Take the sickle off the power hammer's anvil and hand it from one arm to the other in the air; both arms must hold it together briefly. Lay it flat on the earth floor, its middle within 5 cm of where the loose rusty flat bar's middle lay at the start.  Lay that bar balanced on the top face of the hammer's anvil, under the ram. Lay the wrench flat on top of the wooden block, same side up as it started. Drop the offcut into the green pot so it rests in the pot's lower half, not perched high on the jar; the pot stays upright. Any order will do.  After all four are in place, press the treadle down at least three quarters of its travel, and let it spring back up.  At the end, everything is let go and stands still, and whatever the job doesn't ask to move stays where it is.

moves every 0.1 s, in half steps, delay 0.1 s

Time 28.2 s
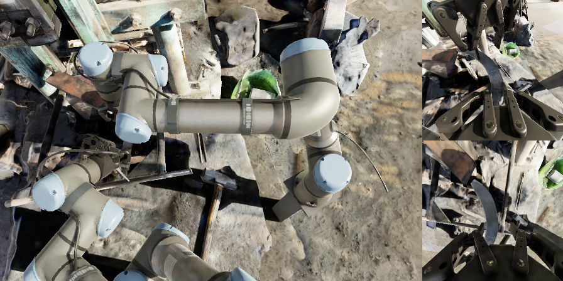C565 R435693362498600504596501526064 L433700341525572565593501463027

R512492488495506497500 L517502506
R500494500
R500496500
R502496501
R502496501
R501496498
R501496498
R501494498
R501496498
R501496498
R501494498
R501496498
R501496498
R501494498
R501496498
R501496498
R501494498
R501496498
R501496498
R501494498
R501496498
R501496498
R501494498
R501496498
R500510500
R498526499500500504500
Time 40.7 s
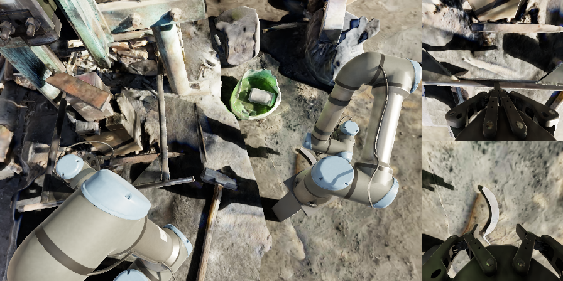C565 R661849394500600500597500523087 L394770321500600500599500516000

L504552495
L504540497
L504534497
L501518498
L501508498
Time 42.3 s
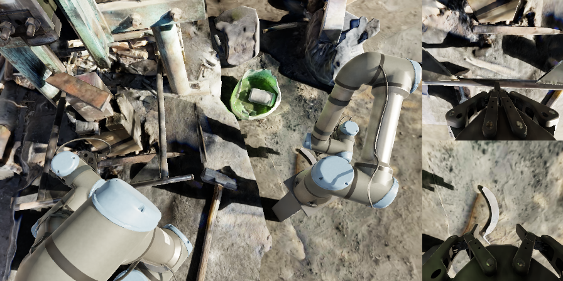C565 R661849394500600500597500523087 L394761321500600500599500516000

L495418506
L492412494502500501538
L488406483502500501538
L483408479501500503540
L483412479499500502540
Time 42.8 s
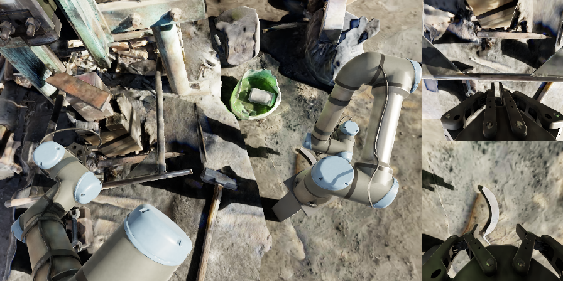C565 R661849394500600500597500523087 L393743320501600500599499516013

L486432482499500502540
L489444486502500501540
L494472493502500501536
L496484498502498501523
L497496501500498500510
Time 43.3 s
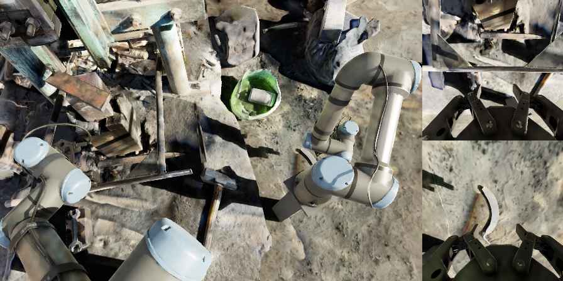C565 R661849394500600500597500523087 L390729317500600500599500515082

L497496501
hold
hold
hold
hold
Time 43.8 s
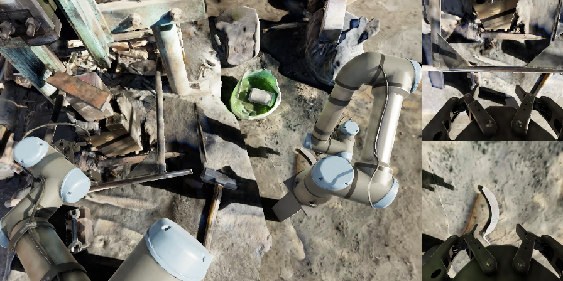C565 R661849394500600500597500523087 L390729317500600500599500516088

hold
hold
hold
hold
hold
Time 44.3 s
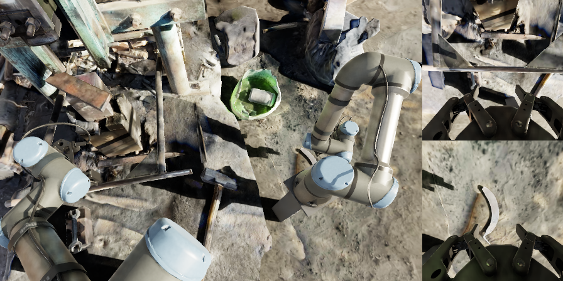C565 R661849394500600500597500523087 L390729317500600500599500516088

hold
hold
hold
hold
hold
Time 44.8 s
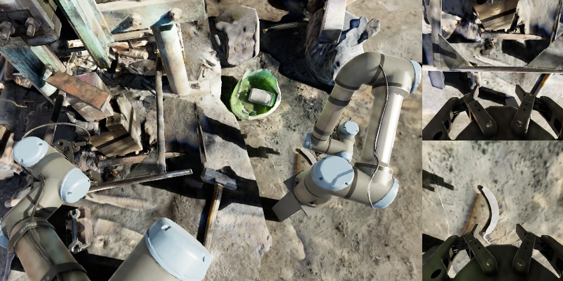C565 R661849394500600500597500523087 L390729317500600500599500516088

done
